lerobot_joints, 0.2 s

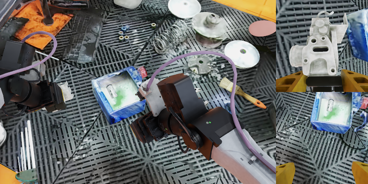R joints 31 88 75 -38 -4 -4, 348 -90 199, 50 38 -78, 59 -81 -1, 70. L joints -12 109 92 -50 12 -26, 433 179 137, 33 -29 -90, 14 -93 35, 42. Camera 5 -12 854, 54 -7 -84, -4 -100 5
{"right_j1.pos": 30.7, "right_j2.pos": 87.6, "right_j3.pos": 74.7, "right_j4.pos": -38.1, "right_j5.pos": -3.7, "right_j6.pos": -3.8, "right_grip.pos": 74, "left_j1.pos": -12.4, "left_j2.pos": 109.3, "left_j3.pos": 92.4, "left_j4.pos": -50.2, "left_j5.pos": 12.3, "left_j6.pos": -26.3, "left_grip.pos": 44}

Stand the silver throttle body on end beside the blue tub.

{"right_j1.pos": 30.7, "right_j2.pos": 87.6, "right_j3.pos": 74.7, "right_j4.pos": -38.1, "right_j5.pos": -3.7, "right_j6.pos": -3.8, "right_grip.pos": 75, "left_j1.pos": -14.0, "left_j2.pos": 111.9, "left_j3.pos": 100.1, "left_j4.pos": -64.1, "left_j5.pos": 14.1, "left_j6.pos": -39.5, "left_grip.pos": 0}
